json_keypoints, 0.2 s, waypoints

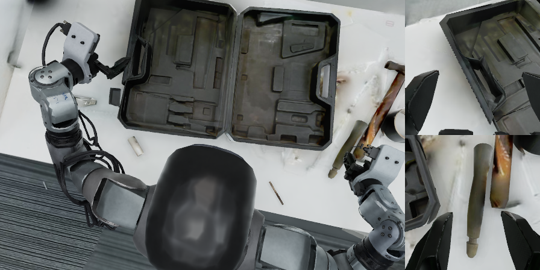R 205 -318 92, 59 -4 -80, -16 -98 -7, 43. L 286 286 163, 75 -30 -59, -36 -93 2, 82. Camera 95 22 797, 10 3 -99, 27 -96 -1
{"right": {"points": [133.3, -312.6, 187.9, 209.7, -286.6, 93.7, 199.5, -348.6, 89.3]}, "left": {"points": [195.9, 321.5, 233.4, 268.2, 238.2, 164.0, 304.4, 333.4, 162.1]}}

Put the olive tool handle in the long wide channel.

{"right": {"points": [134.1, -302.7, 170.4, 213.6, -285.2, 76.9, 197.9, -344.8, 72.8]}}
